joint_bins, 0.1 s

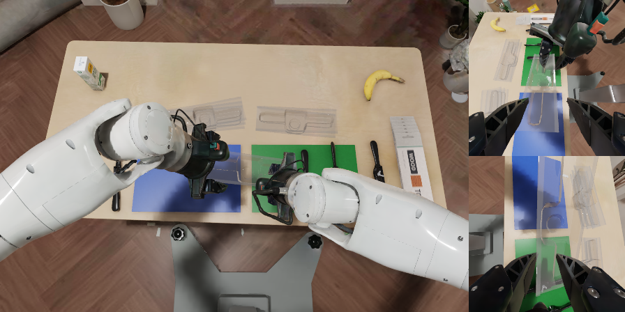R joints 21 -57 -41 -104 66 32 13, 453 -40 138, 30 31 -90, 95 -4 30, 31. L joints -25 -47 34 -92 -63 27 -50, 452 79 228, 3 -48 -88, -100 -6 0, 65. Camera 293 32 854, 29 3 -96, 7 -100 -1

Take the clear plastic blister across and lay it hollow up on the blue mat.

128 128 129 127 129 129 127 88 128 128 128 128 128 128 128 207
